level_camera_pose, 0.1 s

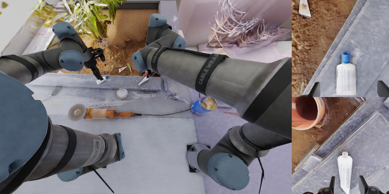R -10 542 385, -18 97 -18, 69 -1 -72, 39. L -334 551 392, 0 100 0, 51 0 -86, 87. Camera 648, -2 93 37, 100 2 0
R498635346482597482569499428039 L416638348500600500551500414087

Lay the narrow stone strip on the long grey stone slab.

R498635346482597482569500428040
